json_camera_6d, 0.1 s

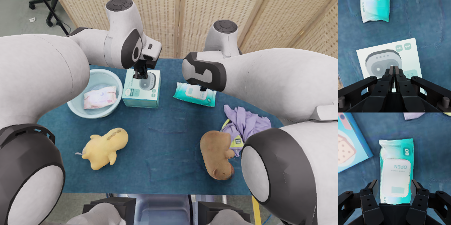R 158 -135 834, -1 35 94, -24 91 -35, 55. L -103 -158 769, 7 36 93, -28 90 -33, 1. Camera 853, 0 -37 -93
{"right": {"position": [0.158, -0.135, 0.834], "rotation": [0.970, 0.232, -0.072, -0.242, 0.906, -0.346], "gripper": 0.055}, "left": {"position": [-0.103, -0.158, 0.769], "rotation": [0.957, 0.237, -0.167, -0.281, 0.900, -0.332], "gripper": 0.001}}

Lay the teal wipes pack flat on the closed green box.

{"right": {"position": [0.204, -0.120, 0.819], "rotation": [0.966, 0.251, -0.065, -0.257, 0.896, -0.363], "gripper": 0.014}, "left": {"position": [-0.064, -0.168, 0.782], "rotation": [0.962, 0.246, -0.120, -0.273, 0.895, -0.352], "gripper": 0.000}}
